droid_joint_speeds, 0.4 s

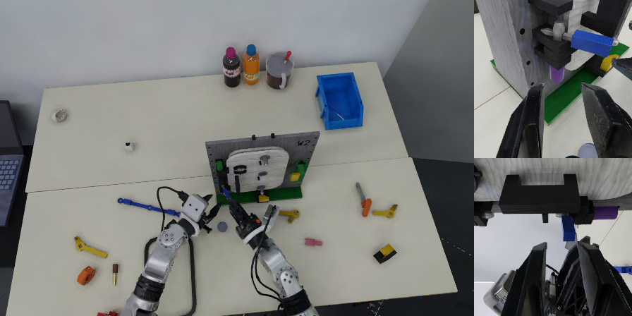R joints -23 5 13 0 92 10 -14, 380 32 142, 86 51 1, 0 1 -100, 24. L joints -41 41 -23 4 -41 33 -19, 402 76 110, 68 -63 -37, -68 -73 0, 28. Camera 79 22 1017, 44 -2 -90, -8 -100 -2

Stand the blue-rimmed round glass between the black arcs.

[0.13, 0.00, 0.00, -0.15, -0.02, 0.04, -0.04, 0.70, 0.00, 0.00, 0.00, 0.00, 0.00, 0.00, 0.00, 0.65]
